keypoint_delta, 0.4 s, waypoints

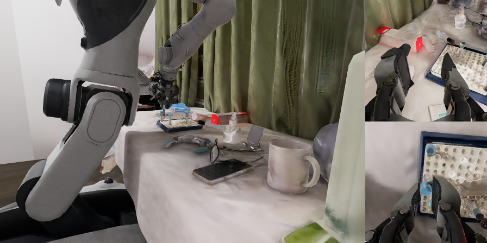R -91 155 1092, -17 92 34, 89 0 45, 15. L -45 92 1285, 75 0 -66, -66 -2 -75, 37. Camera 259, 0 21 98, 100 0 0

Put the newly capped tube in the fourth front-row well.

R500511500513500506487500493 L500500499498500498504500505
